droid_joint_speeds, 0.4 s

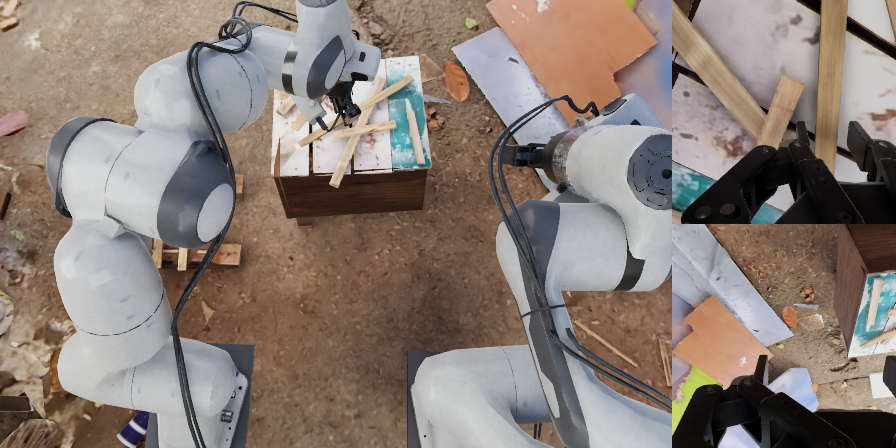R joints 6 -66 -15 -160 -16 124 1, 345 -320 639, 48 -1 -88, 1 100 0, 88. L joints -7 24 -18 -111 -2 133 35, 559 -9 367, -6 -12 -99, 84 53 -11, 36. Camera -37 -22 1402, 32 2 -95, 4 -100 -1

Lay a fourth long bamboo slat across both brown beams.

[0.00, 0.00, 0.00, 0.00, 0.00, 0.00, 0.00, 0.00, -0.01, 0.01, 0.00, 0.01, 0.02, 0.00, 0.00, 0.59]
